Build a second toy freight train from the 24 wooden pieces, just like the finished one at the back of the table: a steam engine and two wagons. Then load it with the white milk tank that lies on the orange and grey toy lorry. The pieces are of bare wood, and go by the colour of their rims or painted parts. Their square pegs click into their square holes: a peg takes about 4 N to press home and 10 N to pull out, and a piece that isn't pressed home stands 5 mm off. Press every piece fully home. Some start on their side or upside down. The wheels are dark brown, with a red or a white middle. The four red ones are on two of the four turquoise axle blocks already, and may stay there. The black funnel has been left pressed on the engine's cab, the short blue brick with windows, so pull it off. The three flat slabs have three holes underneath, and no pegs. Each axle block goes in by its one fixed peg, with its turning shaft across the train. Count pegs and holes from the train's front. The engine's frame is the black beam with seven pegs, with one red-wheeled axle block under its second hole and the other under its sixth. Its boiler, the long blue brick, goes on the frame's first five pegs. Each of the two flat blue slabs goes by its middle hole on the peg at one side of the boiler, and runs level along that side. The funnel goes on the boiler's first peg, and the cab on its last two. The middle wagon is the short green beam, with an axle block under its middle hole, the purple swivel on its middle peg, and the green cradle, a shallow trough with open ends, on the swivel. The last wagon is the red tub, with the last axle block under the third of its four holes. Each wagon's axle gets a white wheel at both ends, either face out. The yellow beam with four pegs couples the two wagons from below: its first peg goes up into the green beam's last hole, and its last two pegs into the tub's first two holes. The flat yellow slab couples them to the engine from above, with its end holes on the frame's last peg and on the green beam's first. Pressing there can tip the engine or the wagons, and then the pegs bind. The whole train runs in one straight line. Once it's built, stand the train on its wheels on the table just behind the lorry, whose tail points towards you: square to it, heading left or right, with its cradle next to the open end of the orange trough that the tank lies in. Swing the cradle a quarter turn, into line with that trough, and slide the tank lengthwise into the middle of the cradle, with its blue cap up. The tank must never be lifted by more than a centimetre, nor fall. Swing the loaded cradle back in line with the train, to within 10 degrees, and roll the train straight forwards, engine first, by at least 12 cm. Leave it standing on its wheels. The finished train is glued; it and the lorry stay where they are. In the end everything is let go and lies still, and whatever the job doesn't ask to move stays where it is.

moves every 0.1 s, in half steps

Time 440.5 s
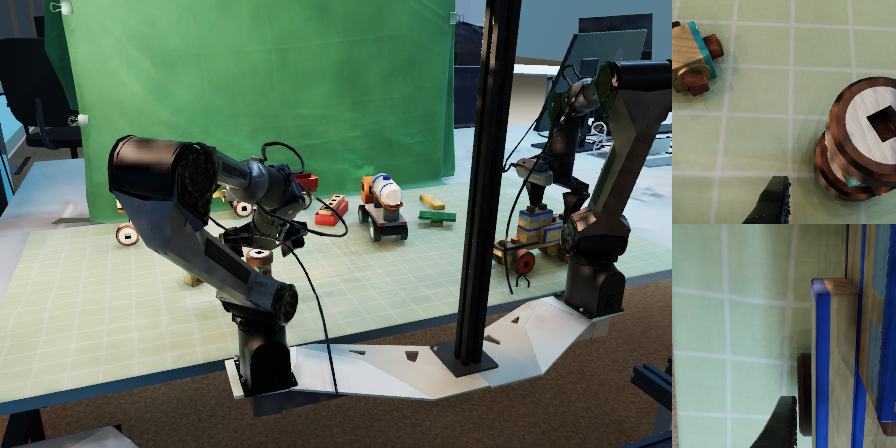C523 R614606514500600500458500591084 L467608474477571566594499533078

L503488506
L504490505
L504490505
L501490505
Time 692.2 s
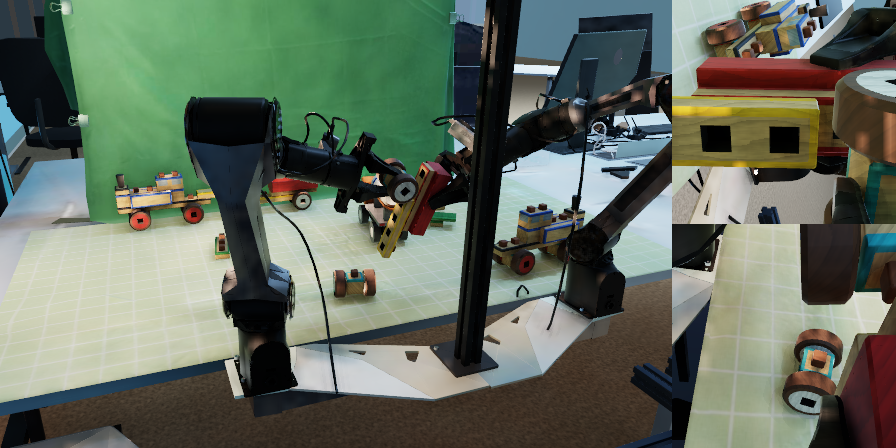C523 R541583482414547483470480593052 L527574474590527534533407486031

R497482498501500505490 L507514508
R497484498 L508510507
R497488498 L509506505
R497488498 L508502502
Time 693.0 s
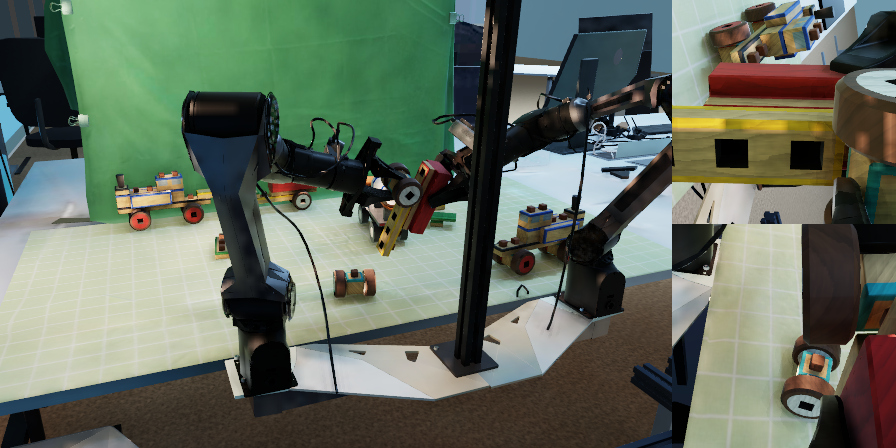C523 R541583482413547483470480593052 L529576476590527534533407487031

R497488498
R497488498
R497488501
R497488501
R497488501
R497488498
R497488498
R497490498
R498490499
R498490499
R497490501
R497490501
R498492499
R497492498
R497492498
R497492501
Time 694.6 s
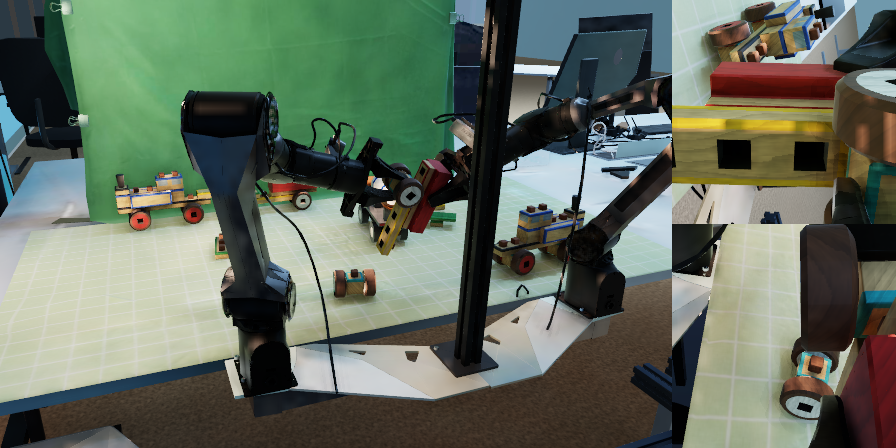C523 R541582482413546483470479593052 L529576476590528534534407487031

R497492501
R497492501 L496498502
R498490499 L495498504
R498492499 L495496504
R498492499 L497498501
R498492499
R498494499
R498492499
R498494499
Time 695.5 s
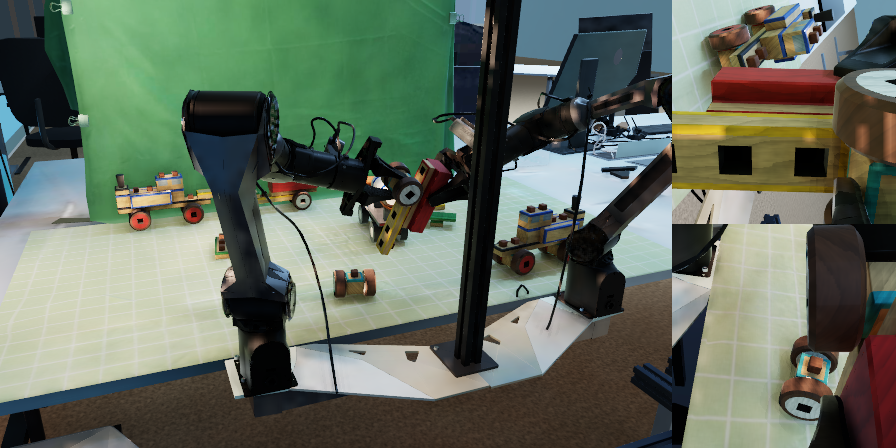C523 R541582482413546483470479593052 L529576476590527534533407487031

R498494499
R498494499
R498494499
R498494499
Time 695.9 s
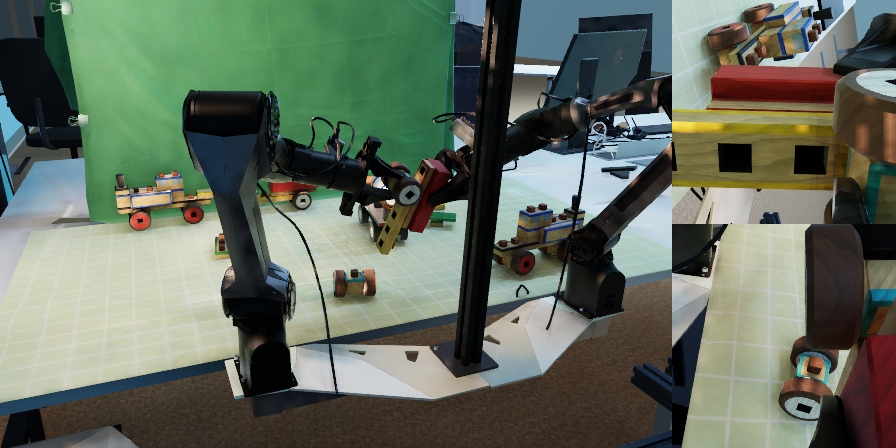C523 R541582482413546483470479593052 L529576476590527534533407486031

R498494499
R498494499
R497496501
R497496501
R499496502
hold
R499496502
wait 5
L498502499
L501502498
L504502498
L504502498
L502504501
L503504502
L505506503
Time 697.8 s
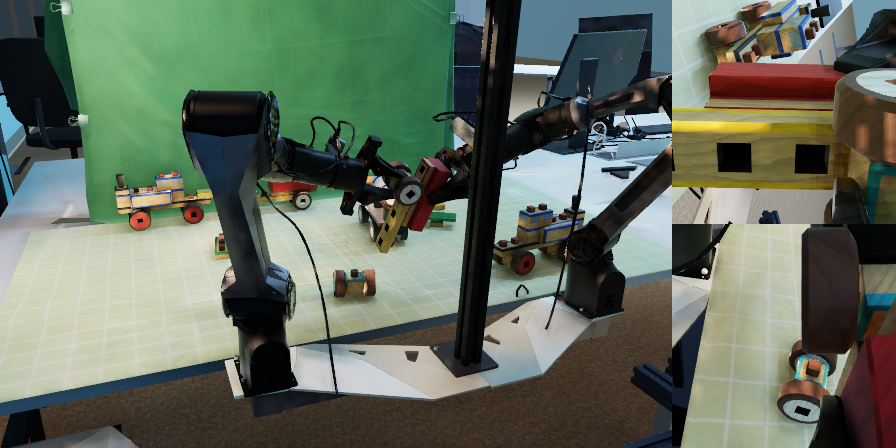C523 R541581482413546483470478593052 L529576476590527533533407486031

L507508504
L507510504
L506510501
L505508499
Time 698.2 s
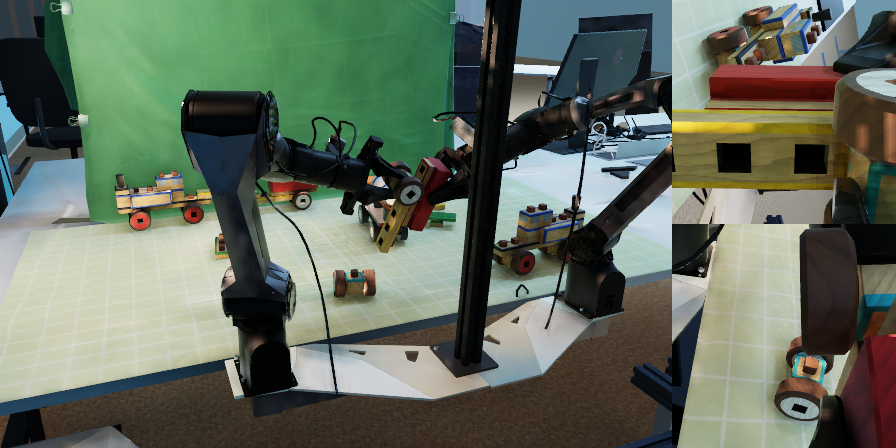C523 R541581482413546484471478593052 L530576476590527534534407484031

R499500495 L505506499
R499500495 L505508499
L505508499
R500500496 L505506499
R500498496 L505506499
R500500496 L505506499
R500500496 L506506497
R500498496 L506506497
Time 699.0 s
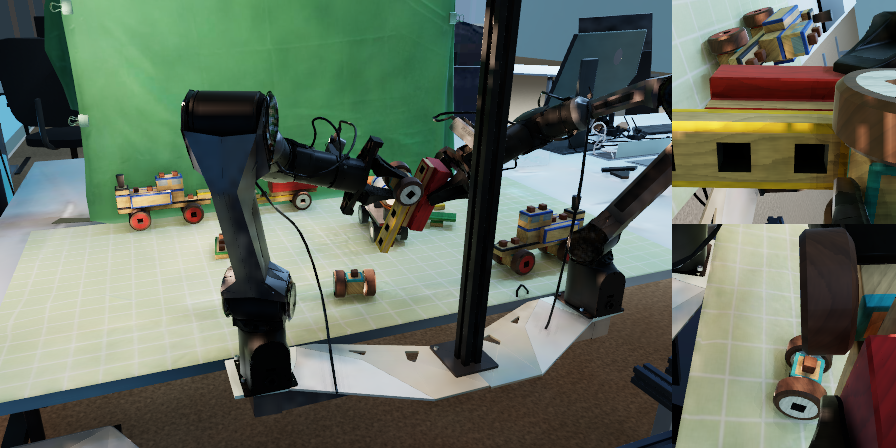C523 R541582483413546484471478593052 L530576476590527534534407484031

R499500495 L506506497
R499498495 L505504499
R499498495 L506504497
R499498495 L505504496
R499498495 L505502496
R499498495 L505502496
R499498495 L505504496
R499498495 L499502497
R499498495 L495502497
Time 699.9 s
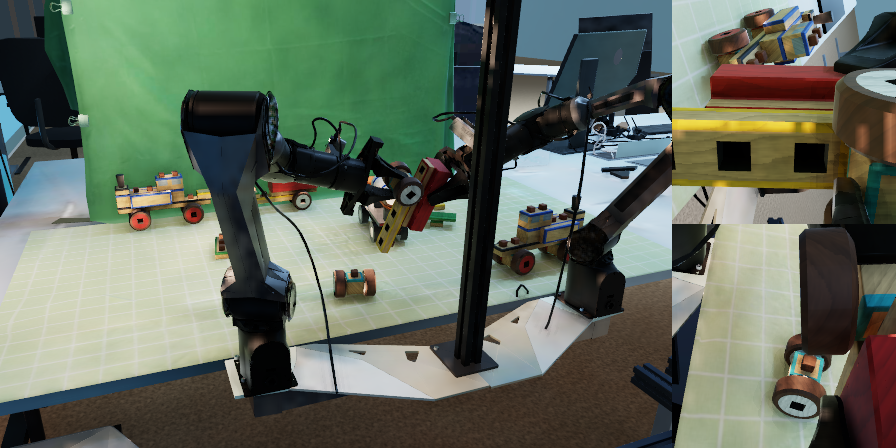C523 R541582483413546484471478593052 L529576477590527535534407484031

R499498495 L491500495
R500500496 L487502495
L484502495
L481504496
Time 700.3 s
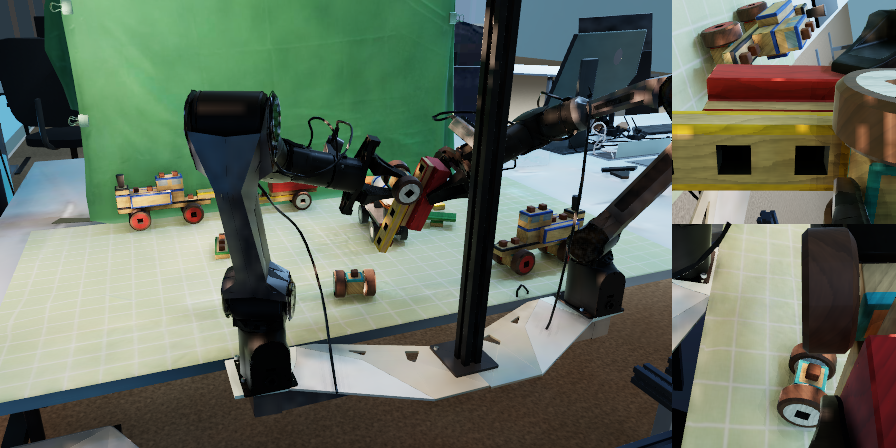C523 R540581481412545483471478593052 L529575476591525533532406485031

R503504502 L485506498
R504504505 L487508499
R504504505 L490510501500494504490
R503504506 L489510503500494504490
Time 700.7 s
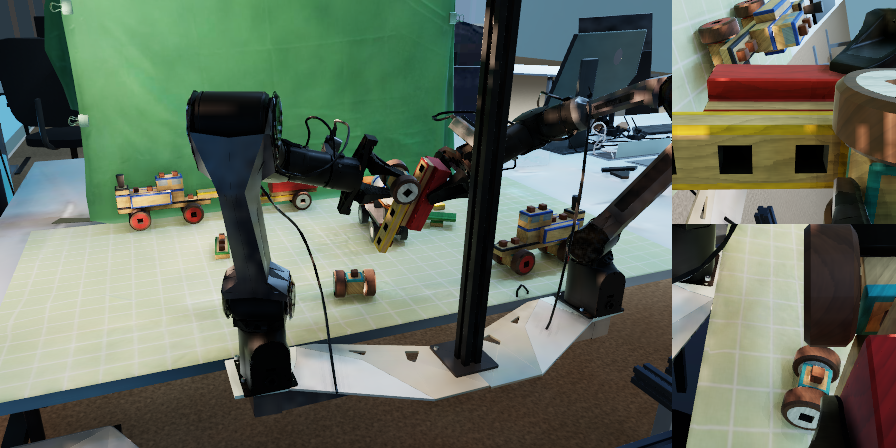C523 R540581481412545482470479593052 L528575475591525532531406485031

R503504506 L491510504498494503490
R503506506 L491510504498494503490
R503506506 L491510504498494503490
R503506506 L491510504498494503490
R505506507 L491510504498494503490
R505506507 L491510504498494503490
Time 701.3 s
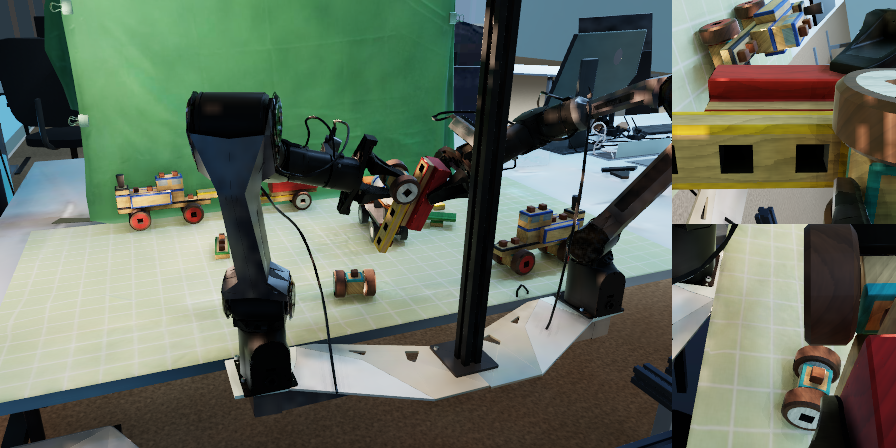C523 R540581481412545482470479593052 L528575475591525532531406485031

R503504506 L494510503
R503504506 L495508504
R503506506
R503506506
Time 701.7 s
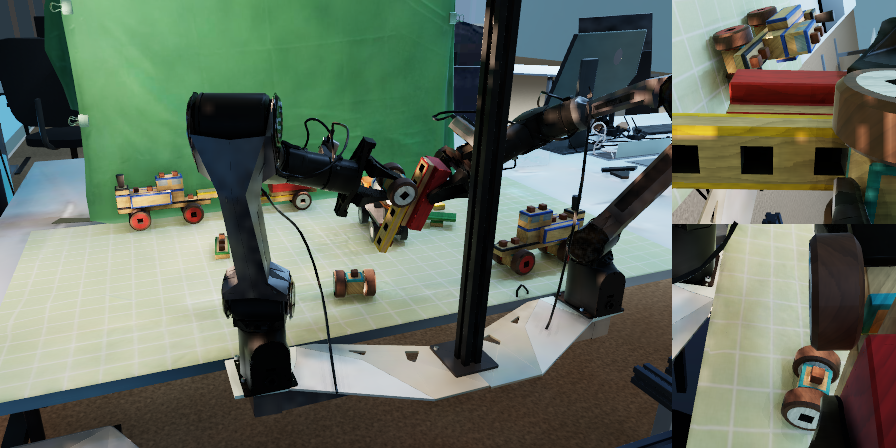C523 R540581481412545482470479593052 L527576476590527535533407487031

R503506506
R503506506 L505494496
R501506505 L507490492
R503506506 L508486493
R503506506 L509482492
R503506506 L510484494
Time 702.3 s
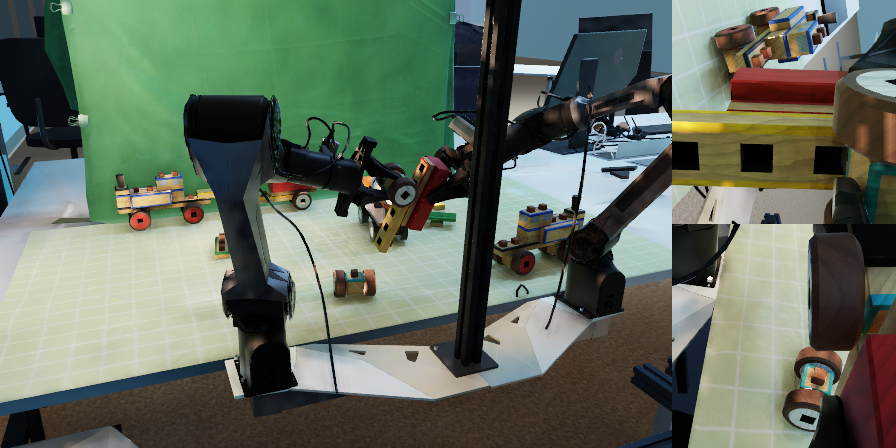C523 R540580481413545481470479593052 L527576475589528535534407489031

R503506506 L511484497
R502506508 L513486498504506498490
R502506508 L514486499504506498490
R502506508 L513486498504506498490
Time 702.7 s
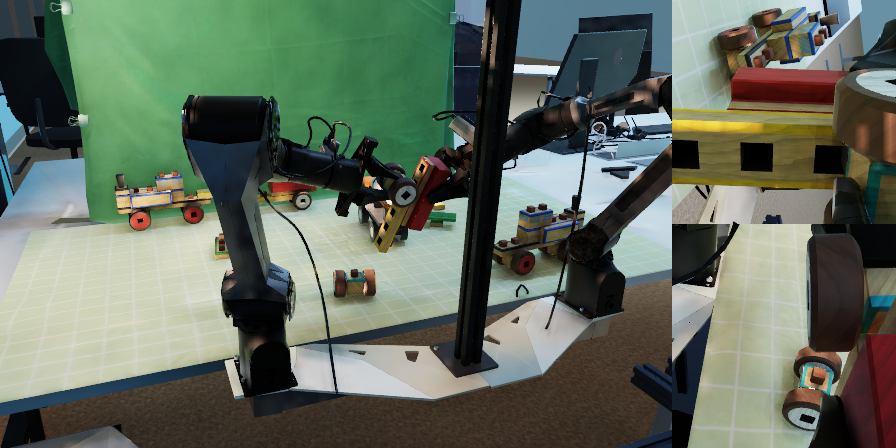C523 R540580481413545482470479593052 L527576475589529536535407489031

R502506508 L514484496504506498490
R502506508 L514484496504506498490
R502506508 L511484497504506498490
R500504507 L512484495503506495490
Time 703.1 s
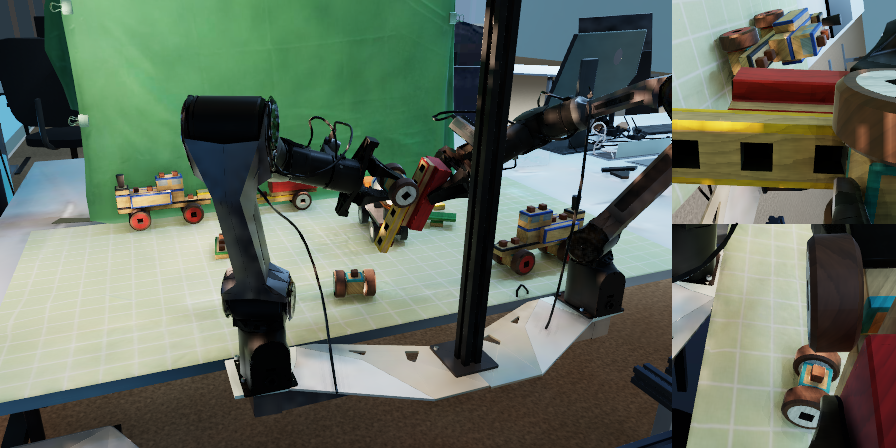C523 R541581481413545482470479593052 L527576475589529536535407488031

R501504505 L512484495503506495490
R501504505 L512484495503506495490
R501504505 L512484495503506495490
R501504505 L512484495503506495490
R501504505 L512484495503506495490
R501504505 L512484495503506495490
R501504505 L511484497502506497490
R500504504 L509486496502506497490
L507490495
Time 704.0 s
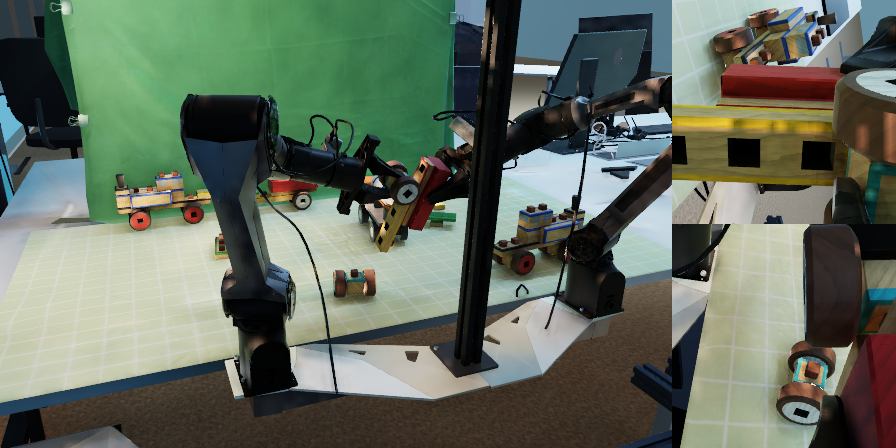C523 R541581482413546483471478593052 L528576476589529536535407487031

L506492494
L506492494
L506492494
L506492494
L506492494
L506492494
L503494495
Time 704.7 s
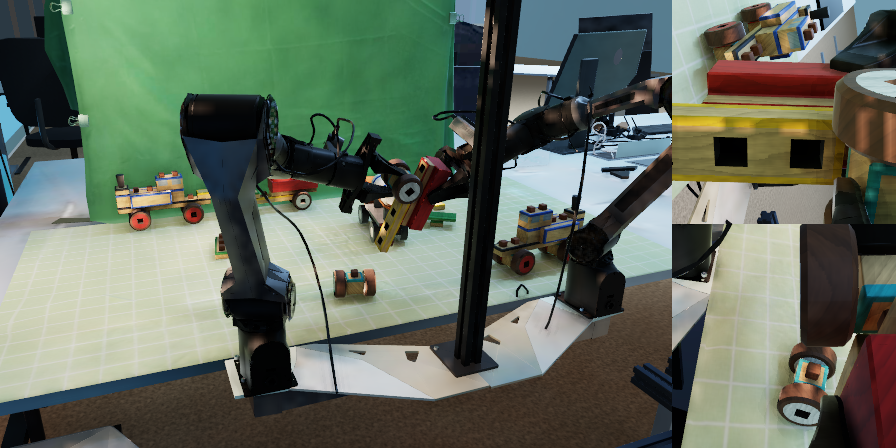C523 R541581482413545483471478593052 L529574475590527534533407486031

hold
L496502502
L495504504
L495504504
L495504504
L495504504
L495504504
L495504504
L495504504
L493508508
L490512513
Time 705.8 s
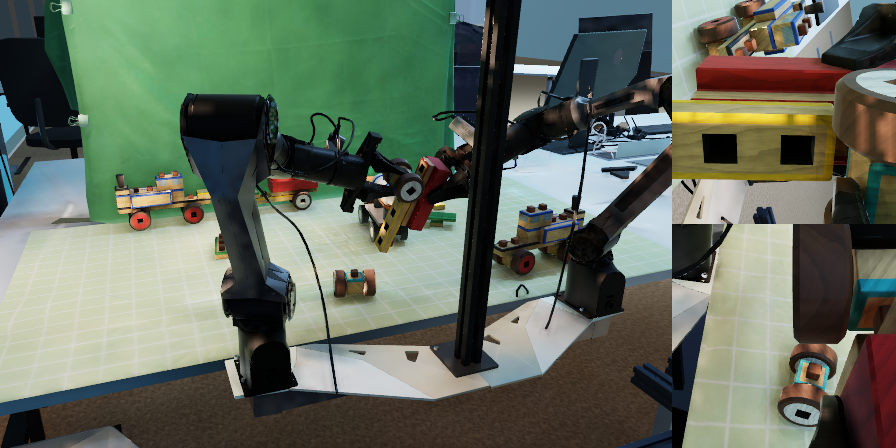C523 R541581482413545483471478593052 L529574475591527533532406486031

L489514515
L492512509
L496506502
L496504502
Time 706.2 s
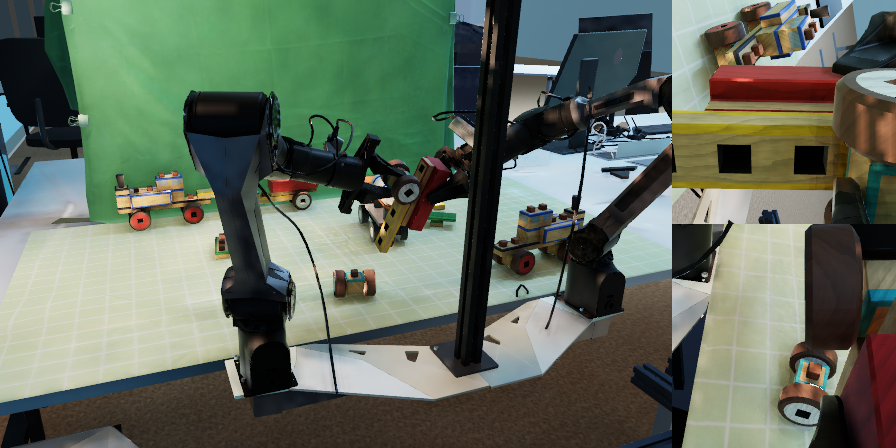C523 R541581482413546483471478593052 L529575476590527533533407486031

L496504502
L496504502
L496506502
L496504502
L496504502
L496504502
L497504501
L497504501
L497506501
L497504501
L497504501
L497504501
L501506498
L504506498
L504506498
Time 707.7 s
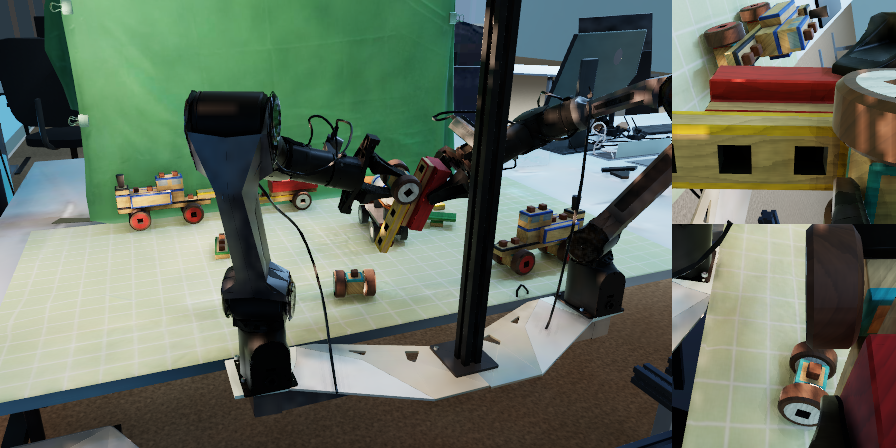C523 R541581482413546483471478593052 L529575476591527533533407486031

L504506500
L503506502
L503508502
L502508504
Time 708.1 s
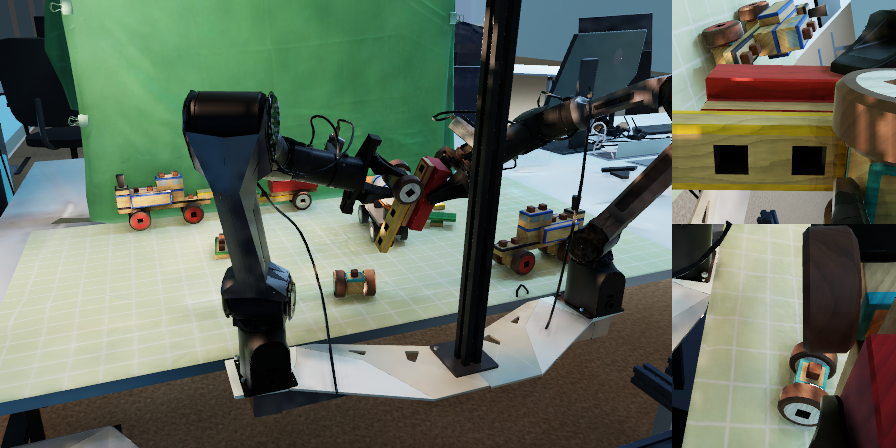C523 R541581482413546483471478593052 L529575476591527533533407485031

L504510505
L505512503
L507514504
L506512501
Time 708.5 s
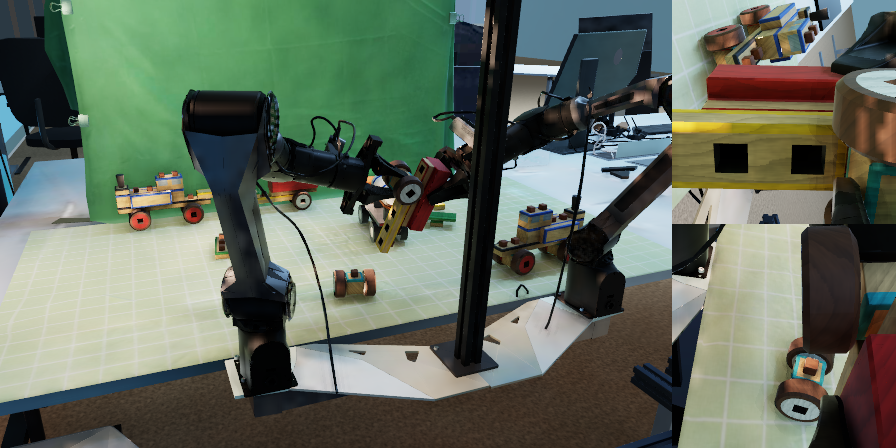C523 R541581482413546484471478593052 L529576476590527534533407485031

L504510500
R499496495 L504510500
R499496495 L504508500
R499496497 L503508499
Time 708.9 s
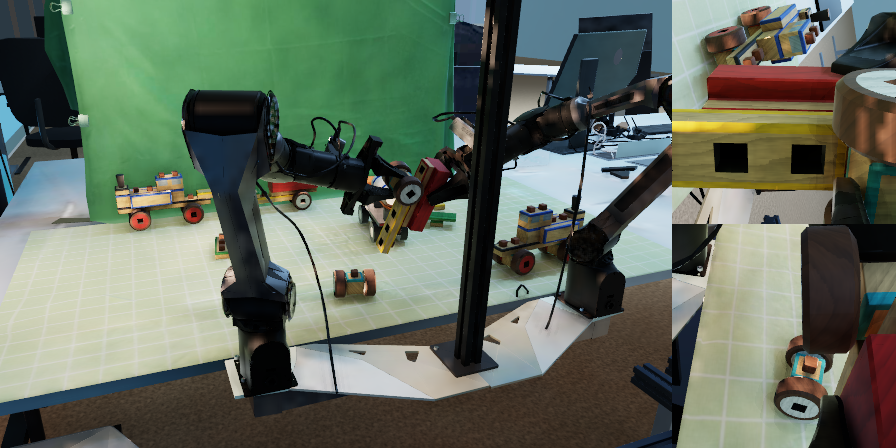C523 R541582482413546484471478593052 L530576476590527534533407485031

R500496496 L503508499
R499496495 L504508500
R499496495 L504508500
R500496496 L503508499
R499496497 L503508499
R499496495 L503508499
R499496495 L504508500
R500496496 L504508500
R499496495 L498506499
R499496495 L494506499
R500496496 L489504498
L488502493
L484502491
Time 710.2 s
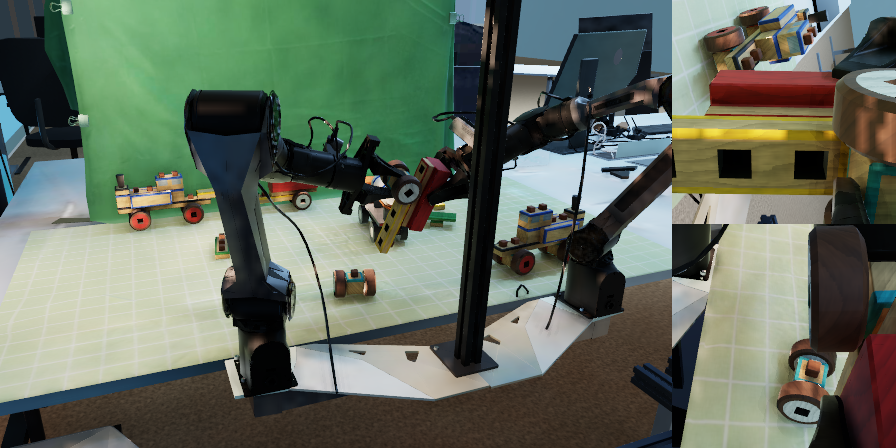C523 R541581482413546483471479593052 L528575477590526534532406486031

L483502490
L487502490
L493502492
L499502495
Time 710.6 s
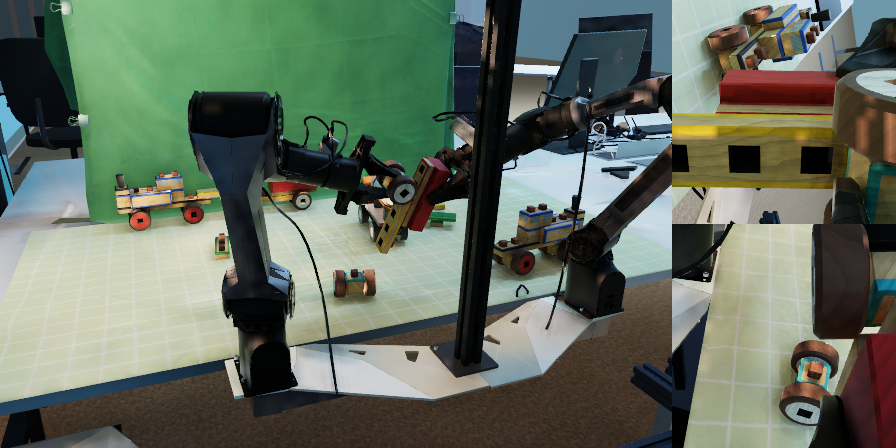C523 R541581481413546483470479593052 L527575476590527534533407486031

L499502495
L499502495
L499502495
L499502495
L499502495
L500502496
L500502496
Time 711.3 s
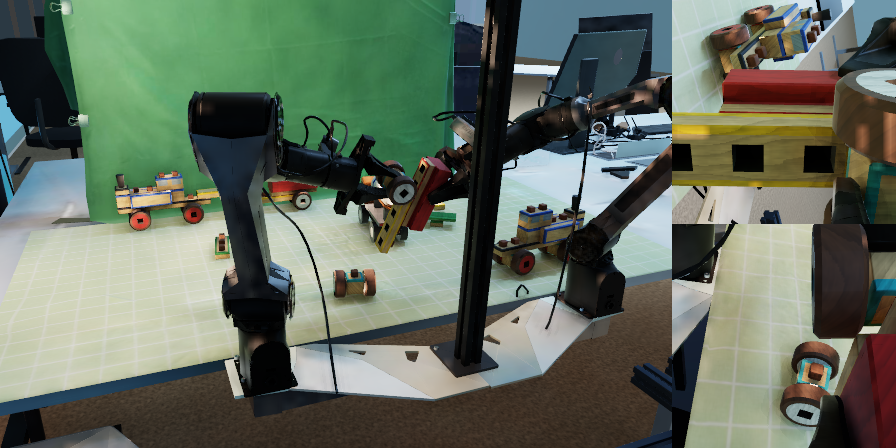C523 R541581481413545483470479593052 L526576476590527534533407486031

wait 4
L504494493
L509486489
L510490494
L509494501
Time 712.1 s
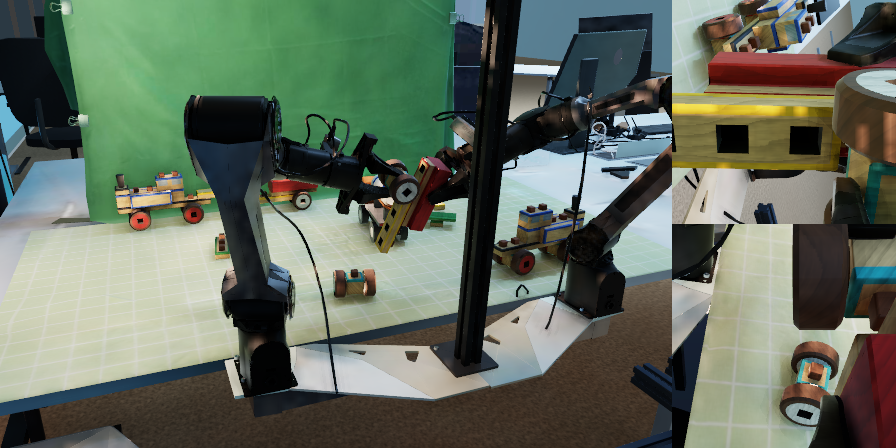C523 R541581481413545483470479593052 L528574474591527532532406487031

L507500508
L507498511
L506498513
L508498514
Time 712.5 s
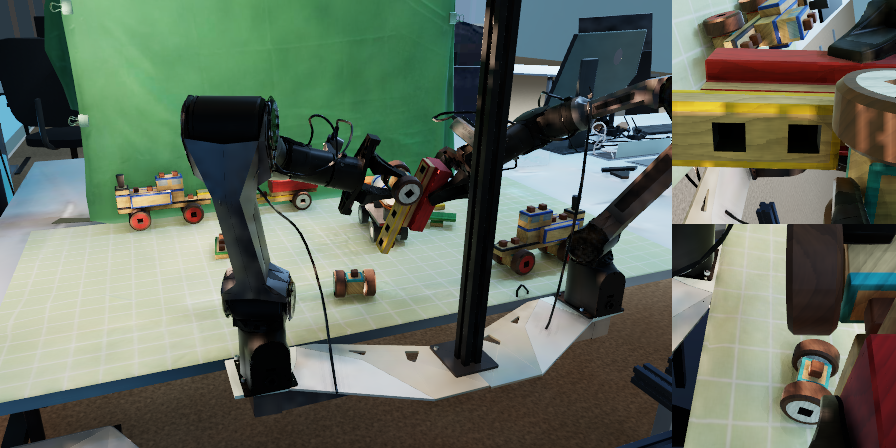C523 R541581481413546483470478593052 L529575473591527532533406487031

L505498515
L504498514
L501500514
L499498513
L499500513
L499500513
L499500513
L499500513
L499500513
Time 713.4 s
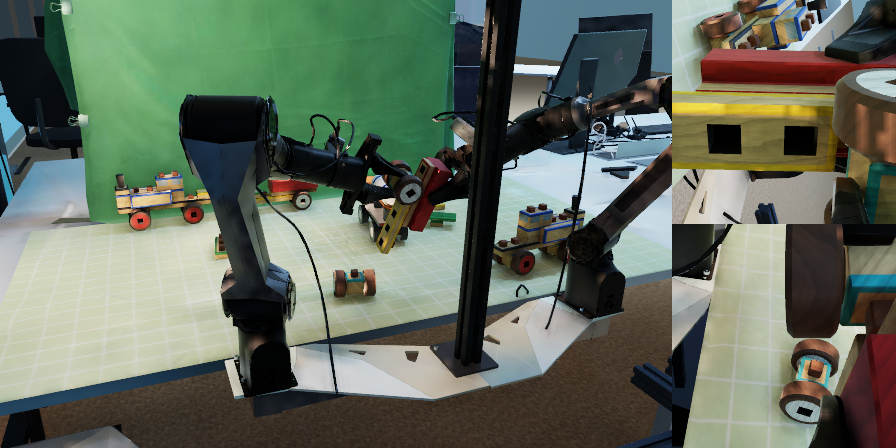C523 R541581482413546483470478593052 L529575474591527532533406486031

L500498512
L501498510
L500498507
L499500506
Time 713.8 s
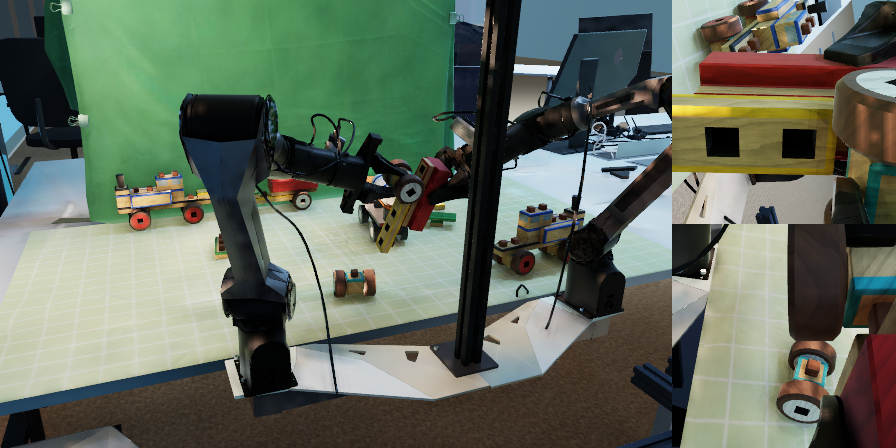C523 R541581482413546483471478593052 L529574474591527533533407486031

L499500506
L499500506
L499500506
L499500506
L499500506
L498500503
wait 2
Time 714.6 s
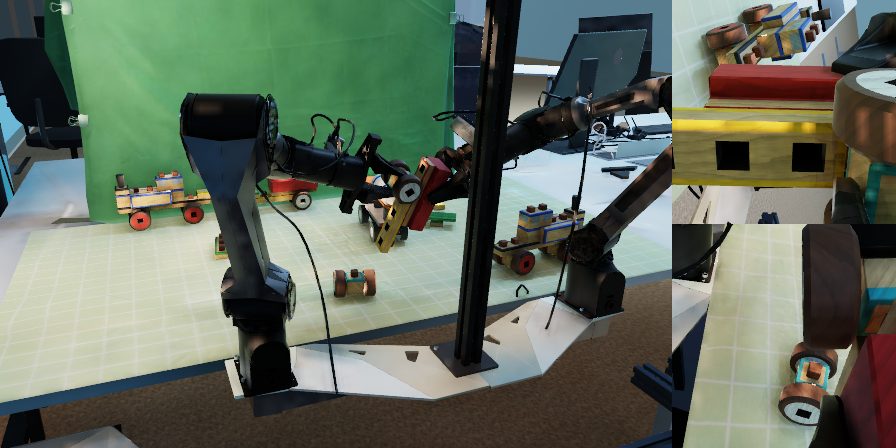C523 R541581482413545483471479593052 L529575476590528534534407487031

L502498497
L502498497
L501500498
L497502501
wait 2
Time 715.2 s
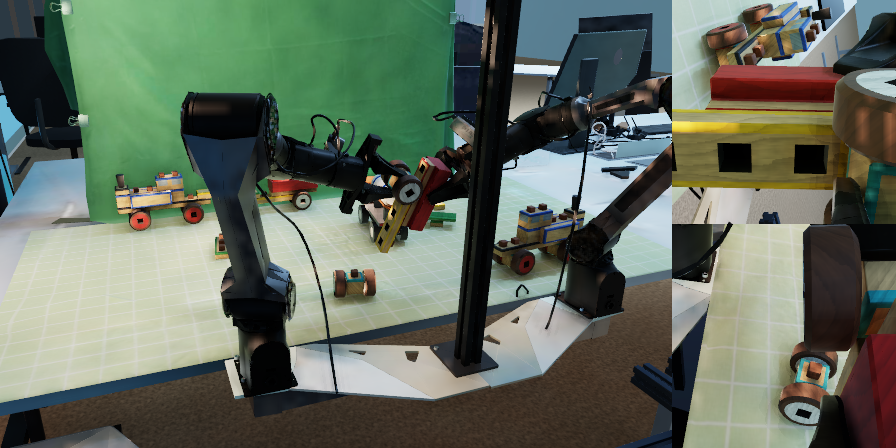C523 R541581482413545483471479593052 L529575476590528534534407486031

hold
hold
L499502497
L500504500
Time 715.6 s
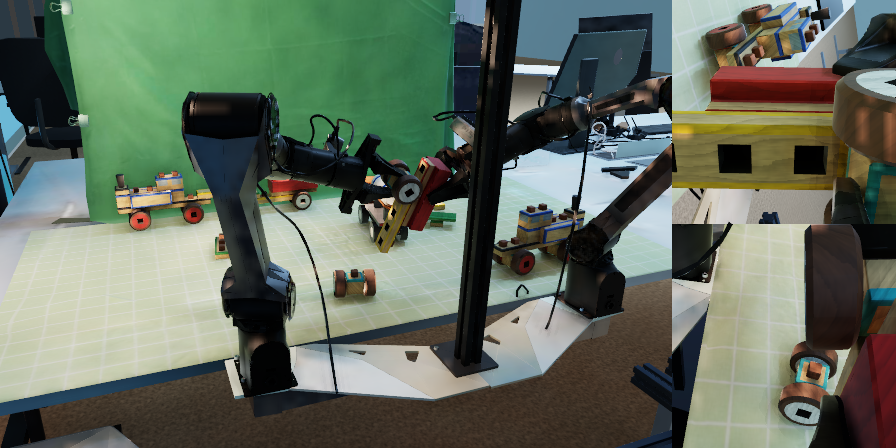C523 R541581482413545483471479593052 L529575476590527534533407486031

L500504500
hold
hold
L499502497
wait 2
L500502496
L502504497
L502504497
L502502497
L499502497
hold
L502502497
L503504495
L504506493
L505506496
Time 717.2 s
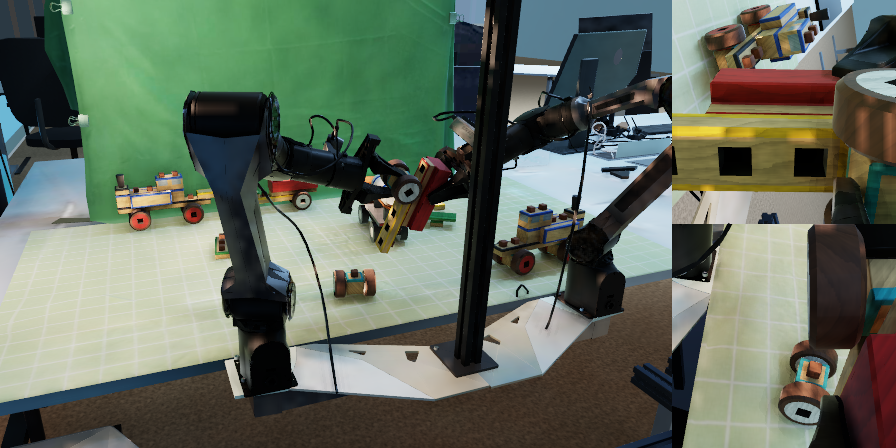C523 R541581482413546483471479593052 L529575476590527534533407486031

L505506496
L506506497
L505506499
L507508500
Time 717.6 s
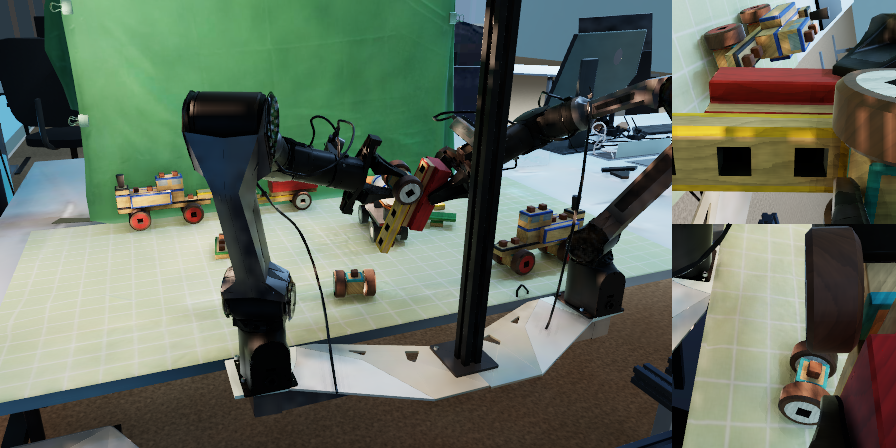C523 R541581482413546483471479593052 L529575476590527534533407486031

L507508500
L507510500
L507512500
L504512500
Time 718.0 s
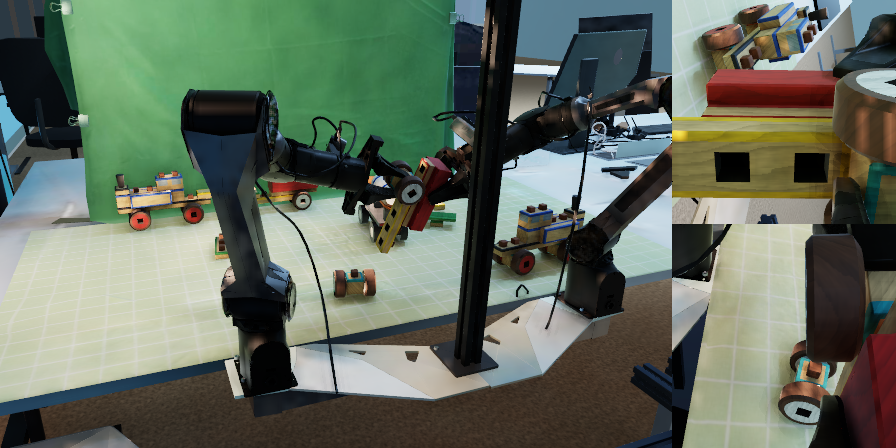C523 R541581482413546483471479593052 L530576476590526534532407485031

L503510499
L501510498
L501510498
L501510498
L501510498
L501508498
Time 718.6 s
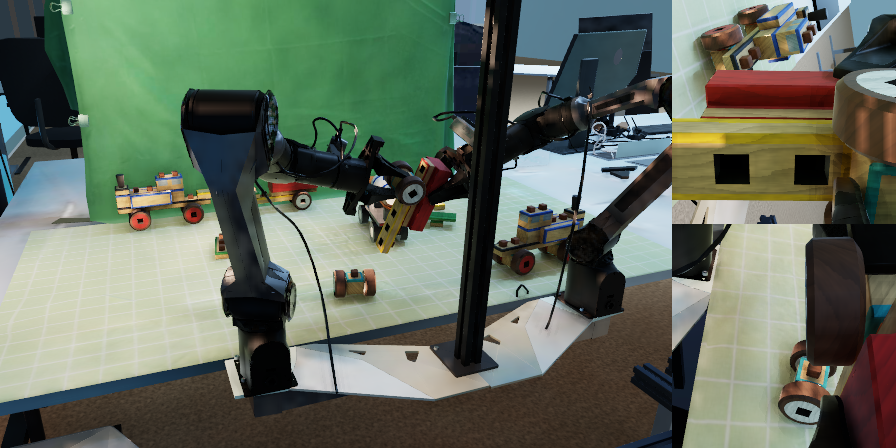C523 R541581482413546483471478593052 L530576476591526534532406485031

L499508497
L499508497
L499508497
L499508497
L499508497
L499508497
L499506497
L499506497
L498506499
L498506499
L498506499
L498504499
L498504499
L498504499
L498504499
L498504499
L498504499
R496494495499498502490 L503506499
R495490493498496503490 L505508499497500501490
R493486492497496505490 L508508498
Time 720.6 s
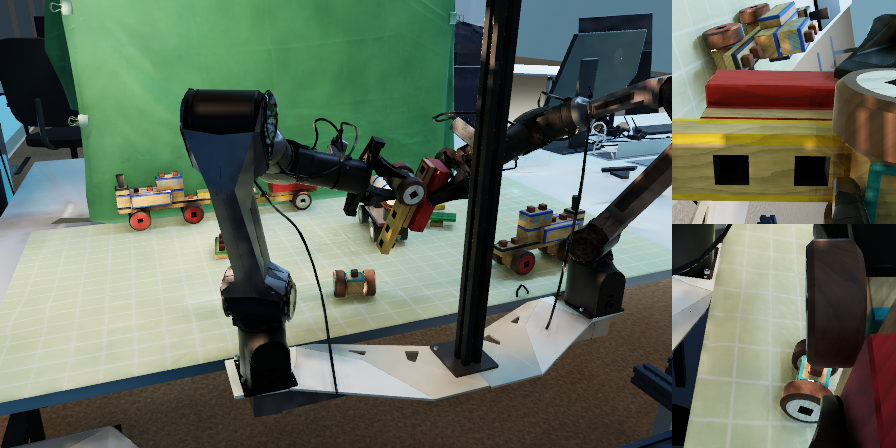C523 R541582481413546483470479593052 L531576476590526534532406486031

R492482491498496508490 L511508497
R491476488498496508490 L513508498494502499490
R489472487497496510490 L513510498492502498490
R491474488497496510490 L511508497494502499490
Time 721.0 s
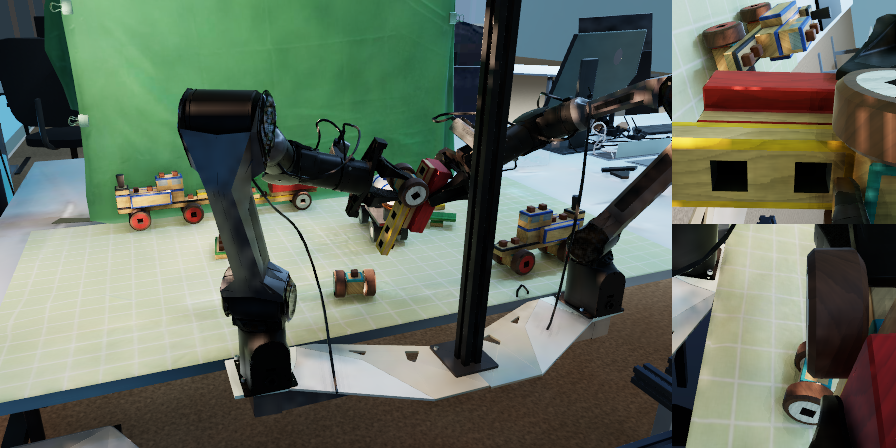C523 R541582481413546482470479593052 L532577476590526534532406487031

R492474491498496508490 L508504498
R493474489498494508490 L507504495500504500490
R493474489498494508490 L507504495503506502490
R493474489498494508490 L507504495503506502490
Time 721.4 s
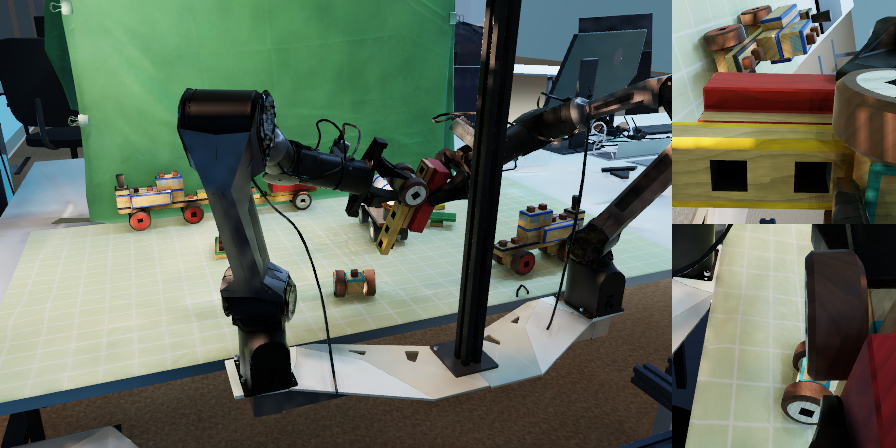C523 R541582481413546482470479593052 L532577476590526535533406487031

R493474489498494508490 L507504495503506502490
R493474489498494508490 L507504495500506500490
R493474489498494508490 L507504495498504499490
R495482493499496506490 L505502499
R498488499500498504490 L503500499498502499490
R498492499
R499496502502500501490 L502500501500500500490
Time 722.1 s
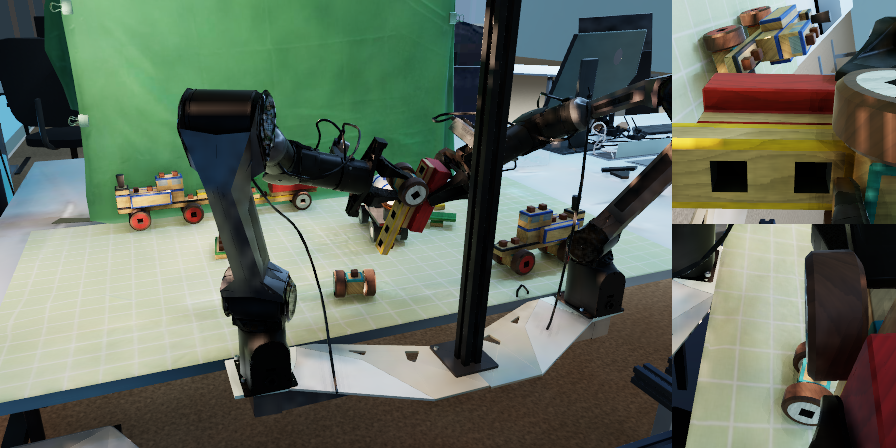C523 R541582481413546482470479593052 L532577477590526535532406487031

R502500504 L499498502504500500490
R502502504503502499490
R504506505 L499500502500500500490
R506508506502502497490 L498500503
R505510507 L498500503
R505510507 L498500503500500500490
R506510506
R506510506
R505510507
R505510507
R506510506
R506510506
R506510506
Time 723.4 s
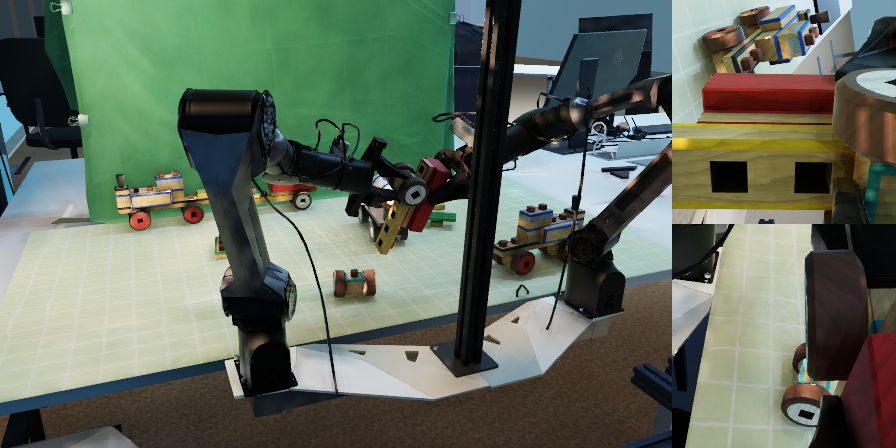C523 R541581481413545482470479593052 L532576477590526535532406487031

R506510506
R506510506503502495490
R506512506503502495490
R506512506
R506512506505502496490
R506512506505502496490
R503506502504500498490 L503500499
R501502498503500499490 L505502496500502500490
L504502498
R502502501 L504502498
R506490529506510501490 L504502498502502501522
R509478556509520505490 L505500496502502501522
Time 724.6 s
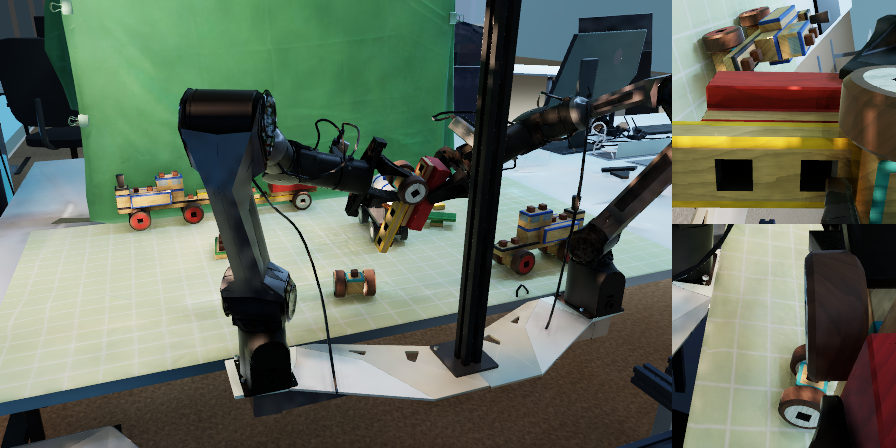C523 R540580482412544483471478593052 L531577477590526535533406487044

R509478556509520505490 L504500498500502500515
R515476569510526503490 L505500496
R519466590513534505490 L506502490
R521460598513538505490 L507504488
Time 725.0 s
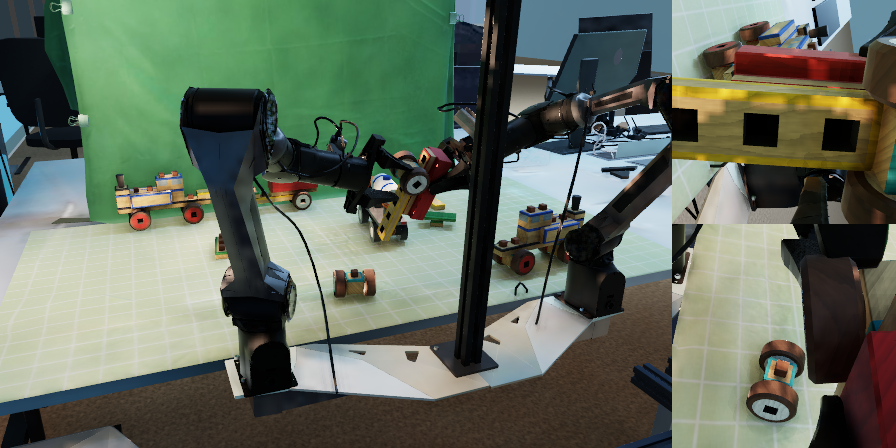C523 R543577488411543488475474593052 L530575480589525538532406487053

R525454605514542508490 L507508483497506501500
R528448616513548510490 L512512475497510501500
R521458598508542509490 L496506459497514501500
R514480564504530505490 L475492455498512499500
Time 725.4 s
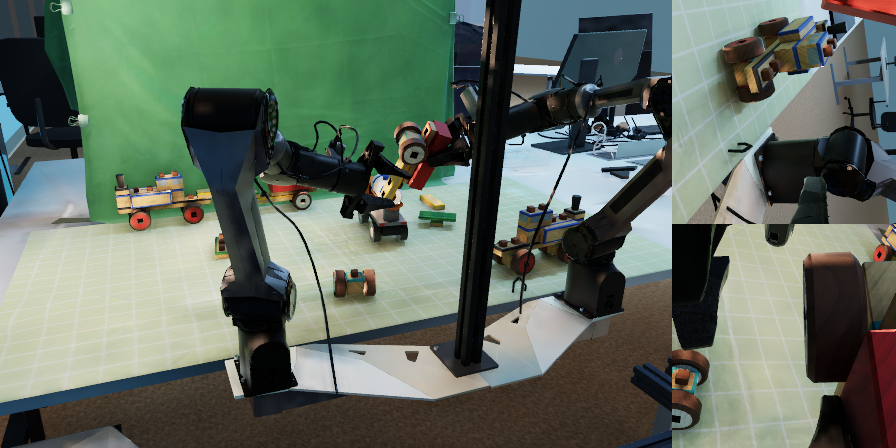C523 R545568502407536508495466594052 L528579478588530537536408488053

R511510525500514496490 L454478468498506499505
R509520512500508493490 L448474474497506501505
R509522512500508493490 L452492502494506510500
R509522512502508492490 L458504529493506519500
